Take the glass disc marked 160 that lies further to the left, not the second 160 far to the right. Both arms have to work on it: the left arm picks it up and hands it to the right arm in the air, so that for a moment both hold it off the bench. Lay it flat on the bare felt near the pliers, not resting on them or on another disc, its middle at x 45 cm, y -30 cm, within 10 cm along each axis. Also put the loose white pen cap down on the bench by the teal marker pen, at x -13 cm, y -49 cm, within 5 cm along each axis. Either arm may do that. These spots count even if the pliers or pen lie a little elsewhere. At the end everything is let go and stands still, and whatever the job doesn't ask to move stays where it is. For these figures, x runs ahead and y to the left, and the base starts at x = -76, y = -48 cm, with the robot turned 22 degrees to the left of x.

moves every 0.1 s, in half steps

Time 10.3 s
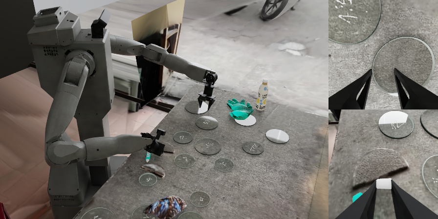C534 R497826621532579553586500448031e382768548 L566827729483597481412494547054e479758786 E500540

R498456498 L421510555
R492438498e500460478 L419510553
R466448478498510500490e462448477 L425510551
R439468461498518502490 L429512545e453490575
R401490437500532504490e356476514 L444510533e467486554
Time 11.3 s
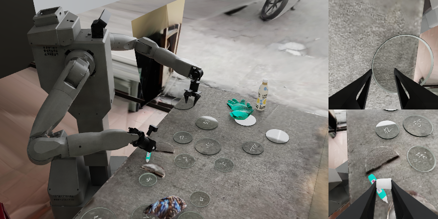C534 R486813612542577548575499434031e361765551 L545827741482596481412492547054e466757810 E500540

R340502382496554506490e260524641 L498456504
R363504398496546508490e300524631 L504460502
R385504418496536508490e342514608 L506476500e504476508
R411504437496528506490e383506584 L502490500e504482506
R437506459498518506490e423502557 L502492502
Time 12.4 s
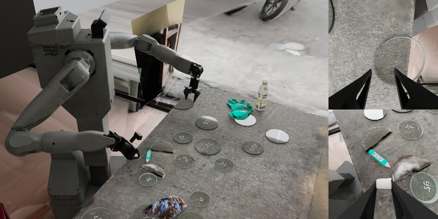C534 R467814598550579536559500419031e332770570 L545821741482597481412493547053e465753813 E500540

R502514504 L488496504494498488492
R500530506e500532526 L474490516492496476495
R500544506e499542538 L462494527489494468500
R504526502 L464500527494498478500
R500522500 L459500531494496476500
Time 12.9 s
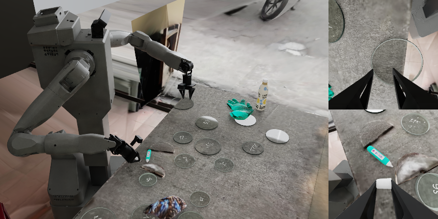C534 R467820599550579536559499419031e332775575 L540818744504596472411516543046e453751825 E500540

R502524498 L466492523489494468500
R500520500e500528528 L458492511490498476500
R500516498e501534534 L454498531492496476500
R506510498 L461492533487494464500
R500514500 L442486525485496458500
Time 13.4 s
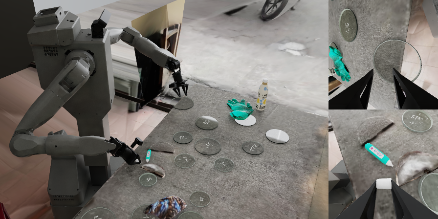C534 R467824599550579536559499419031e332780579 L533813746533586461420547536046e435747838 E500540

R498514502 L437494537487494458500
R500506500502500500517e502522524 L439492537487492458500
R500502500502500500517e502526528 L439494535487494460500
R504500502502502500513 L442502531487494462500
L446512529487494462500
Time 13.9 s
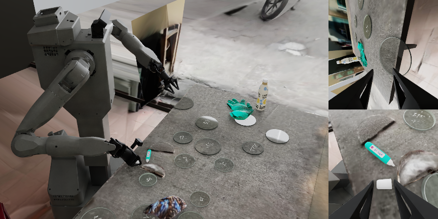C534 R467825599550579536559500419046e332782582 L522809753566560455444579522046e413738848 E500540

R498488500 L452526525485494460500
R498474496e500514518 L456538519485496462500
R496444496e500512516 L462546517487494462500
R498420498 L466546519487494462500
R494408502 L470550512485496464500
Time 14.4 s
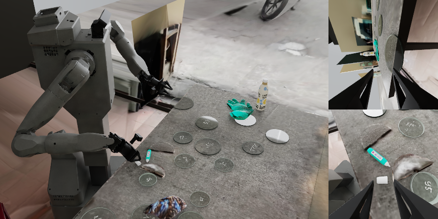C534 R467814597550579536559500419046e332783583 L514814758585523452478597508046e406740849 E500540

R492406500 L474554508487496466500
R492430500e508504498 L484556502490496472500e498570478
R494454502e508512508 L490558496492498478500e498574474
R498480506 L492550498492498482500e498562476
R500492502 L488550494494498490500
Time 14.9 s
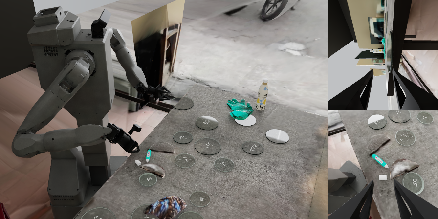C534 R466800597549580536560500420046e334783581 L512824760589500455500600499046e406753845 E500540

L488534492
Re502512512 L496508494
Re502512512
L502496500
hold
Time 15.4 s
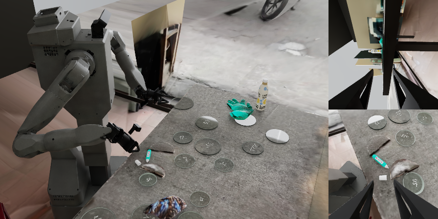C534 R466800598549579536559500420046e335784582 L511828759589500455499600499046e406756843 E500540

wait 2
R506498504506502500500 L506500496
R512498510512506500500 L514500494
R528496520526514502500 L530502484
R540496527536520503500 L544502475
R550492529542522501500 L548500469500500500484
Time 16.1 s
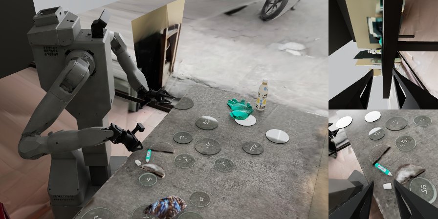C534 R472798602554571545551515415046e338789585 L516828756589501455499600499042e408759842 E500540

R547498533544522507500e513438414 L544496469498502500484
R553500535550526509500e523458432 L530498480498502500492e506526486
R557502543556528511500e529490466 L520500490e498522490
R561500543560530511500e536520495 L500508496500500500471
R565498541560532509500e538546523 L488518494500500504471
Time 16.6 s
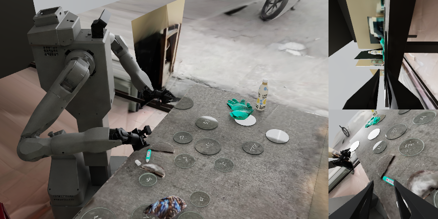C534 R482798610559557558535546419046e342785577 L523827754589500455500600500010e410763839 E500540

R569490539558530505500e541564549 L492506494500500502485
R565488537552528503500e539572567 L500500496
R557488533546526501500 L498500496
R552488529544524501500 L498500496
R554490531546524501500e527544556 L500482498
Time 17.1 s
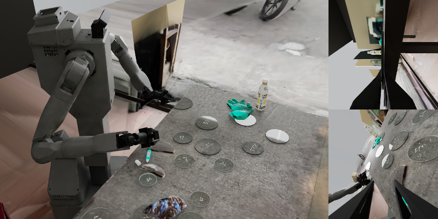C534 R495795619572532562516579441046e351801593 L522828753589501455499600500005e410763839 E500540

R555490533546524501500e523528536 L500466498
R548494529542522503500 L502444478498504498496
R550492521542524503500 L508428468498506496496
R554492531546526503500e523528546 L517418434498512494496
R551494537546524503500e521522542 L521418408498516492496
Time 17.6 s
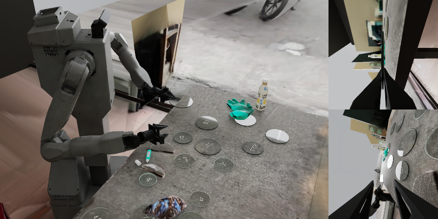C534 R507794629583511555504597475046e356809607 L522818745586504450496600501005e412760840 E500540

R546496525538522503500 L522422394496518494496e528528478
R550492517538524503500 L520422384494520494496e532536472
R536494523532516502500 L514430382494520494496
R522498520522510502500 L512442382498520496496
R512500500510506502500 L516448380496520496496
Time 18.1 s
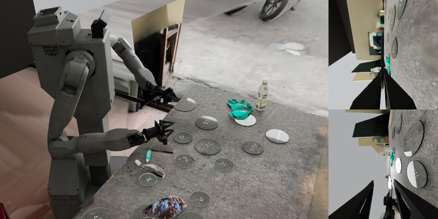C534 R516793635590500545500600499046e361814620 L526806718577505437495600502005e420768833 E500540

R506502496 L520446376494522492496
R502504496 L522452374496522492496
R502504496 L520462374496522496496
R502504496 L520460374496522496496e557550427
R502504498 L520458374496520494496e557550421
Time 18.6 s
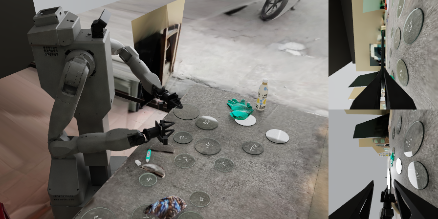C534 R516793634590500544500600500046e361814620 L530800689564504424497600502005e435778819 E500540

R502504498 L518460374494520496496
L514464372494522496496
L518464376496522496496
L522458384496520494496
L517460410496514496496
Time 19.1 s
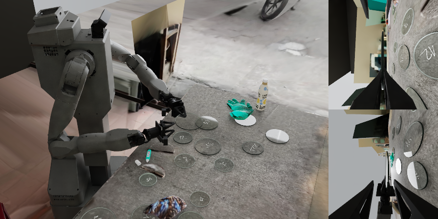C534 R516793634590500544499600500046e361814620 L534796660550503414497600502005e448785801 E500540

L511468438496510496496e529512450
L506478470496506496496e510510474
L506490492
L502494502
L502492502
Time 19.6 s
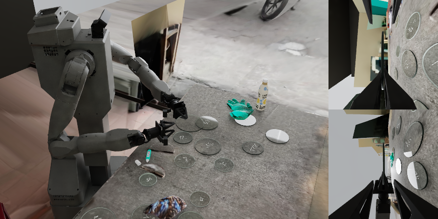C534 R516793634590500544499600500046e362814620 L534793654547502412498600501005e452787795 E500540

L500490500
L500488500
L500490500
L500494500
hold
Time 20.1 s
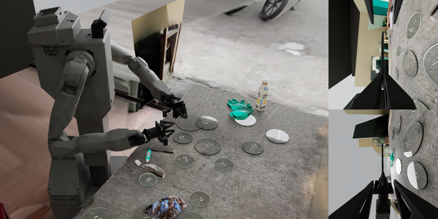C534 R516793634590501544499600500046e362814620 L534793654547501412499600500005e452787795 E500540

hold
R504498504
R510498508
R526496516500500500484
R538496523500500500484
R542494523500500498491
R540494517
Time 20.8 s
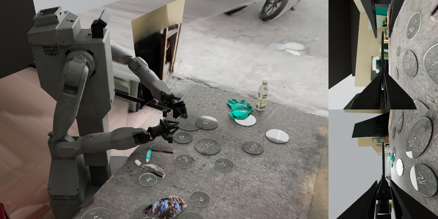C534 R523792638589501545499600499029e369816621 L534793654547501412499600500005e452787795 E500540

R528498512
R518498508
R508498504502502500471
R504500502500502500471
R500500502500500500484
